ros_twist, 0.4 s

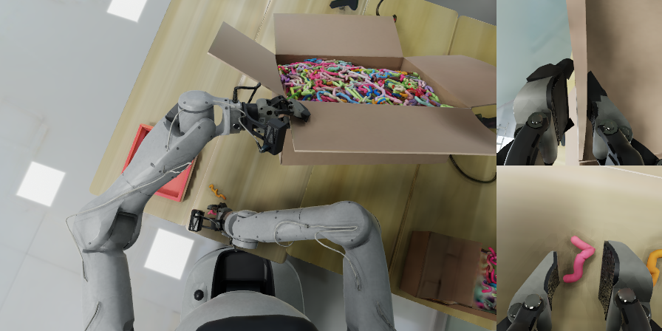R 305 128 24, 18 54 -82, 98 -16 12, 32. L 526 -127 471, 7 -99 -12, -63 5 -77, 6. Camera 295 6 1123, 17 -1 -99, 1 -100 1

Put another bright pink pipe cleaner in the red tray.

right_twist: {linear: {x: -0.024, y: -0.095, z: 0.196}, angular: {x: -0.01, y: -0.01, z: 0.00}}
right_gripper: {position: 0.062}
left_twist: {linear: {x: 0.000, y: 0.000, z: 0.000}, angular: {x: 0.00, y: 0.00, z: 0.00}}
left_gripper: {position: 0.000}
